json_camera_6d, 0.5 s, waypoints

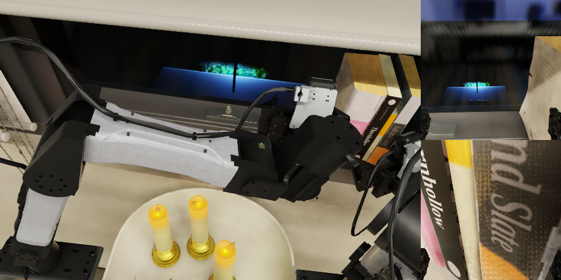R 346 30 707, -37 -58 72, 93 -25 28, 94. L 165 -63 583, 21 -67 71, 98 17 -13, 93. Camera 683, 0 -66 -75
{"right": {"position": [0.346, 0.030, 0.707], "rotation": [-0.016, -0.773, -0.634, 0.928, -0.248, 0.279], "gripper": 0.094}, "left": {"position": [0.165, -0.063, 0.583], "rotation": [0.032, -0.723, -0.690, 0.976, 0.170, -0.133], "gripper": 0.093}}

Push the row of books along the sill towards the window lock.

{"right": {"position": [0.313, 0.031, 0.703], "rotation": [0.071, -0.797, -0.599, 0.873, -0.241, 0.424], "gripper": 0.094}, "left": {"position": [0.164, -0.062, 0.584], "rotation": [0.040, -0.724, -0.689, 0.978, 0.171, -0.122], "gripper": 0.094}}
